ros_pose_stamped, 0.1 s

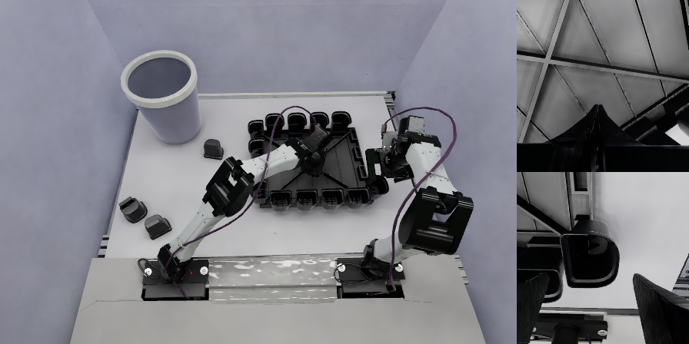R 270 -372 121, 27 1 -96, 3 -100 0, 86. L 336 -177 51, 32 -46 -82, -41 -86 32, 0. Camera -169 45 960, 49 0 -87, -2 -100 -1
right_pose: {position: {x: 0.2698, y: -0.3718, z: 0.1214}, orientation: {x: -0.991, y: -0.015, z: -0.136, w: 0.004}}
right_gripper: {position: 0.0857}
left_pose: {position: {x: 0.3357, y: -0.1770, z: 0.0514}, orientation: {x: 0.940, y: -0.171, z: 0.211, w: 0.208}}
left_gripper: {position: 0.0000}

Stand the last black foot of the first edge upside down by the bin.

right_pose: {position: {x: 0.2702, y: -0.3717, z: 0.1171}, orientation: {x: -0.991, y: -0.014, z: -0.136, w: 0.004}}
right_gripper: {position: 0.0862}
left_pose: {position: {x: 0.3344, y: -0.1771, z: 0.0444}, orientation: {x: 0.939, y: -0.174, z: 0.210, w: 0.208}}
